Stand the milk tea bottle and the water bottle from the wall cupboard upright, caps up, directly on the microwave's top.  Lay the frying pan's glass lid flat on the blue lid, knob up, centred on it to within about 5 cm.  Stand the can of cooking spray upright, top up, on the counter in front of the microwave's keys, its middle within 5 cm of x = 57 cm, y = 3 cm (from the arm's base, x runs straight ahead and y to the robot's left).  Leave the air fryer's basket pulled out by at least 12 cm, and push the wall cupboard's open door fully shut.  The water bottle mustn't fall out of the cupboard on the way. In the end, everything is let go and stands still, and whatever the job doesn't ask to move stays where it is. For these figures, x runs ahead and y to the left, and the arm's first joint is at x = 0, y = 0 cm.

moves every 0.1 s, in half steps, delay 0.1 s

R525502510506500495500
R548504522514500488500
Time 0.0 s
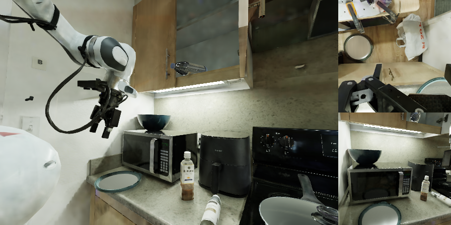C498 R436518373475596489420486559088e423441264

R577506533520500482500
R594508537525498479500
R602508536526498477500
R576506524520498482500
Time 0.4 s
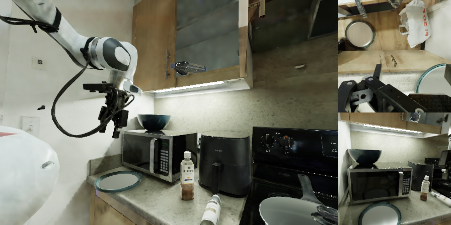C498 R445519378483598498420487558088e422441264

R575504522520498482500
R580504525522496479500
R593504531526496477500
R574502520521498481500
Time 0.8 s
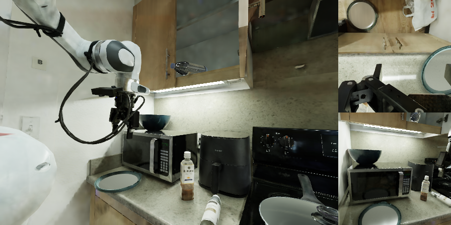C498 R455520383492599508419489557088e421441264

R577504520521498481500
R581502523522498479500
R594502530527496475500
R572502519520496482500
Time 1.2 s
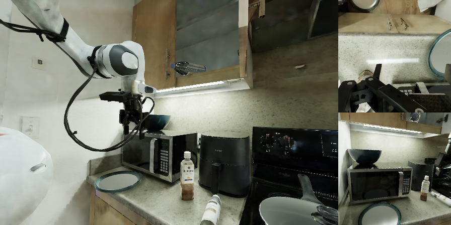C498 R466521388501598519418490556088e421442265

R574504520519496479500
R580504525521496478500
R593504531525496476500
R574506523518498481500
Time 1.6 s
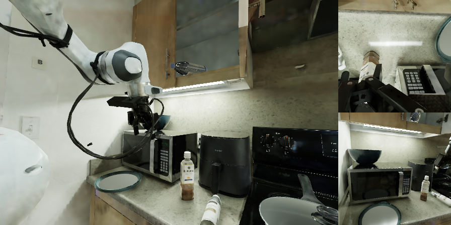C498 R476522392510595529417492554088e420441265

R577508523518498481500
R582506529519498479500
R595506535523496475500
R576506524517496480500
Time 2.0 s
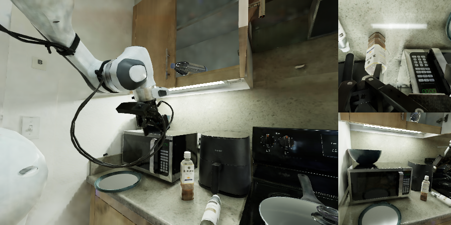C498 R487522396518590540416493554088e421440268

R578508525517496480500
R582506529518498478500
R595504535522498476500
R578506525516498482500
